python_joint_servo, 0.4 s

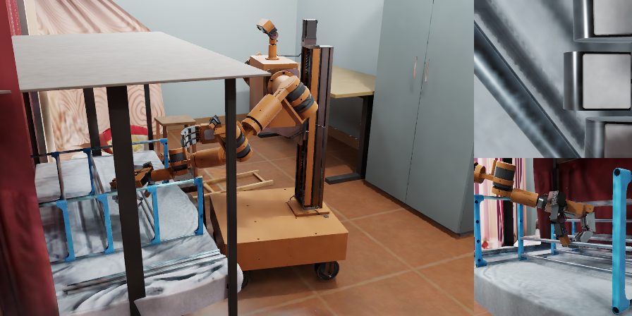R joints 54 -69 -85 -94 19 -27 90, 321 -323 217, -5 99 12, -59 -12 80, 114, tips -131 -31 146, -225 -161 110, -204 -194 105, -174 -219 94. L joints -142 -66 -20 58 42 -4 70, 671 207 85, -43 -8 -90, 84 31 -44, 12, tips -136 67 122, -118 90 117, -84 105 113, -62 130 103. Torso joints 358. Base. Camera 591 2127 964, -17 -92 -34, -98 18 0
right.servo_j([0.951, -1.202, -1.485, -1.639, 0.331, -0.478, 1.567])
right.gripper.move(0.114)
right.move_thumb(-0.131, -0.031, 0.146)
right.move_index(-0.225, -0.161, 0.110)
right.move_middle(-0.204, -0.194, 0.105)
right.move_ring(-0.174, -0.219, 0.094)
left.servo_j([-2.473, -1.160, -0.348, 1.006, 0.734, -0.064, 1.228])
left.gripper.move(0.012)
left.move_thumb(-0.136, 0.067, 0.122)
left.move_index(-0.118, 0.090, 0.117)
left.move_middle(-0.084, 0.105, 0.113)
left.move_ring(-0.062, 0.130, 0.103)
torso.move(0.358)
base.move(0.000, 0.000, 0.000)

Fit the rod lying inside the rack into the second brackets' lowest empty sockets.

right.move_middle(-0.203, -0.194, 0.105)
left.gripper.move(0.018)
left.move_thumb(-0.135, 0.066, 0.122)
left.move_index(-0.120, 0.093, 0.120)
left.move_middle(-0.091, 0.113, 0.117)
left.move_ring(-0.068, 0.138, 0.107)
